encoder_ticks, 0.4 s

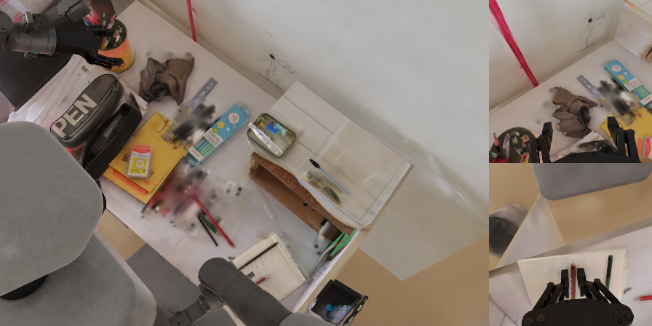R joints 69 37 -129 -116 -38 17 55, 199 -139 13, 5 0 -100, 15 99 0, 12. L joints 30 33 -45 -112 -13 38 -60, 362 431 238, 74 -32 -59, -40 -92 -1, 72. Camera 123 -260 1218, 25 27 -93, 73 -68 0
2838,2466,580,733,1620,2242,2668,12,2388,2420,1531,769,1900,2485,1368,72

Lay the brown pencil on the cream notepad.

2866,2499,603,668,1620,2240,2714,15,2388,2420,1531,769,1900,2485,1368,72
